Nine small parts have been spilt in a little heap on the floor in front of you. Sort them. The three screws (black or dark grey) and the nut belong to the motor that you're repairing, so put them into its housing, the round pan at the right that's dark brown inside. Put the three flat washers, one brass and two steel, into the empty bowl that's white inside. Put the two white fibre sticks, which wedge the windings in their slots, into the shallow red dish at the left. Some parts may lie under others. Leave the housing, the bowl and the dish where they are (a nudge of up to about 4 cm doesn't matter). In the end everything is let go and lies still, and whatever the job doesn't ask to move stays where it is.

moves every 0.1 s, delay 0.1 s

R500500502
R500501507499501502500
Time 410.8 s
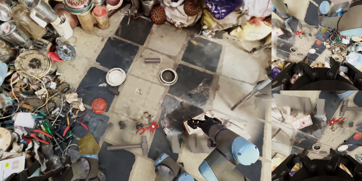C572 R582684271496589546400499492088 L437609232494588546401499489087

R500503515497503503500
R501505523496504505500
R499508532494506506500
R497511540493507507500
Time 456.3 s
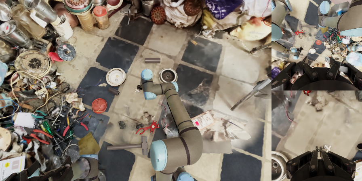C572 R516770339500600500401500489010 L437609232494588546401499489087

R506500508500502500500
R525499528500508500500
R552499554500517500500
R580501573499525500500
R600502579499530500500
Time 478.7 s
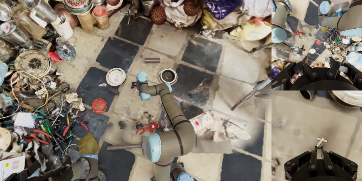C572 R509783340501600499511501599017 L437609232494588546401499489087

R523461514
R523462513
R514475509
R507487504
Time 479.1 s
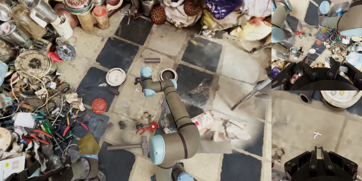C572 R517771344500600499511501599017 L437609232494588546401499489087

R500497501
R500497501
R500497501
R500498500
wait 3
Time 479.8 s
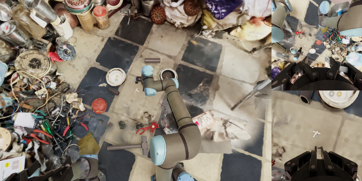C572 R517770344500600499511501599017 L437609232494588546401499489087

hold
R504500503500499500500
R513500510500496500500
R527500521500491500500
R541501530500487500500
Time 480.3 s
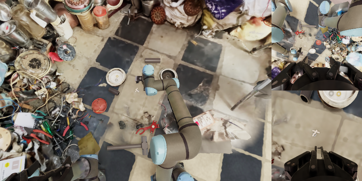C572 R521770348500600500506500600017 L437609232494588546401499489087

R553502537500483500500
R562502539500482500500
R567503538500480500500
R568502535499481500500
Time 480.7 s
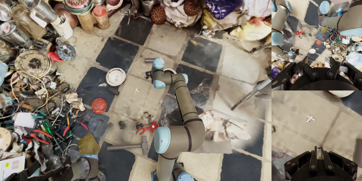C572 R542769361500600500484500599017 L437609232494588546401499489087

R565503530499482500500
R559503525499484500500
R547504517500487500500
R530503511500492500500
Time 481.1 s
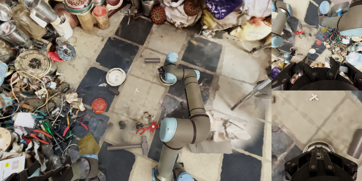C572 R563770371500600500463500593017 L437609232494588546401499489087

R513503504500497500500
R504502501
R500503500
R500502500
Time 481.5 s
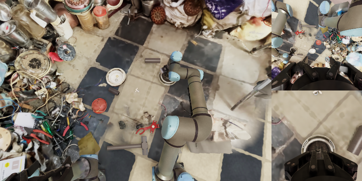C572 R566770372500600500461500592017 L437609232494588546401499489087

R500502500
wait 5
R500512500
R500533500
R500542500
R500528499
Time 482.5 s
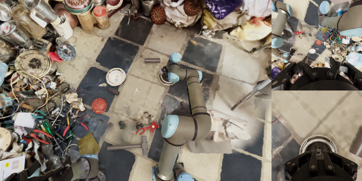C572 R566779372500600500461500592017 L437609232494588546401499489087

R500509499
hold
hold
hold
R500500500500500500508
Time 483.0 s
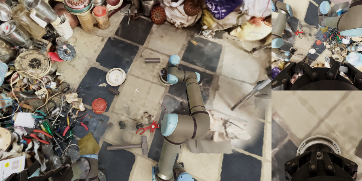C572 R566781372500600500461500592017 L437609232494588546401499489087

R500499500500500500508
R500497500500500500508
R500495500
R500481501
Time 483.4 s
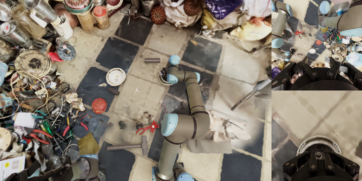C572 R566781372500600500461500592025 L437609232494588546401499489087

R500468501
R489464496
R477469491
R479482492
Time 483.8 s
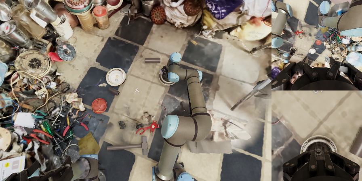C572 R563771371500600500461500592025 L437609232494588546401499489087

R490492496
hold
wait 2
R481502496500495500500
R437511484500485500500
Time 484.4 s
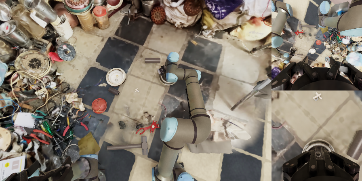C572 R560769369500600500460500592025 L437609232494588546401499489087

R384522464500471500500
R356528444500464500500
R403518458500475500500
R420515458500479500500
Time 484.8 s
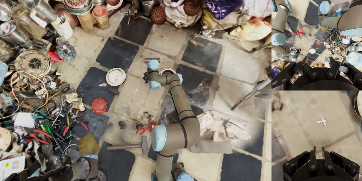C572 R518777353500600500430500571025 L437609232494588546401499489087

R446510469500484500500
R454509473500487500500
R488502493500496500500
hold
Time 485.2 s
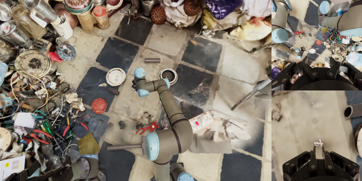C572 R504780346500600500421500561025 L437609232494588546401499489087

hold
hold
R498502497500502500527
R496504495500504500527
R494505493500505500526
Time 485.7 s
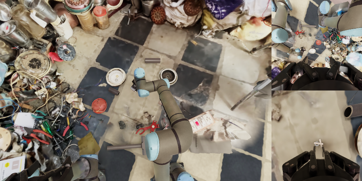C572 R504781345500600500422501563039 L437609232494588546401499489087

R494504494500504500513
R495504494500504500500
R496504495500504500500
R496503495501503500500
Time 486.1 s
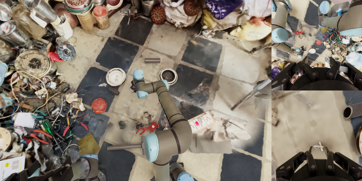C572 R502783343500600499425501567052 L437609232494588546401499489087

R496502496501503500500
R496502496
R497502497500502500500
R498503498
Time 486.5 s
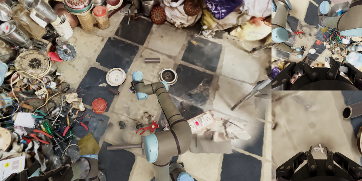C572 R501784341500600500427500569052 L437609232494588546401499489087

R499503500
R500503500
R500505500
R500505499
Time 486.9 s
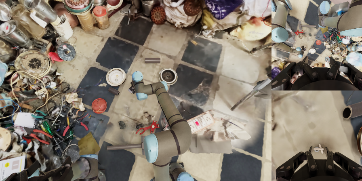C572 R501784341500600500428500569052 L437609232494588546401499489087

R500505500
R500505500
R500505500
R500505499
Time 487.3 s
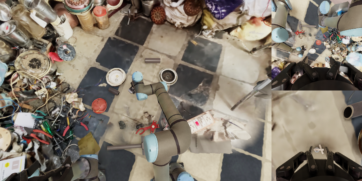C572 R501785341500600500428500569052 L437609232494588546401499489087

R500505499
R500506499
R500506500
R500505500
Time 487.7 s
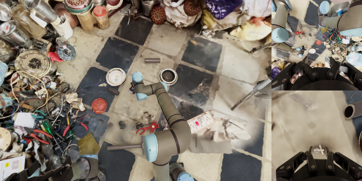C572 R501786341500600500428500569052 L437609232494588546401499489087

R500505500
R500503500
R500503500
R500502499
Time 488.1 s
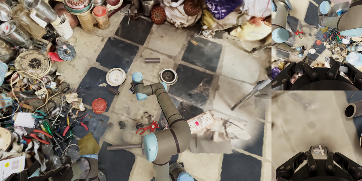C572 R501787341500600500428500569052 L437609232494588546401499489087

R500502499
hold
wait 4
R500500500500501500489
R500500500500501500489
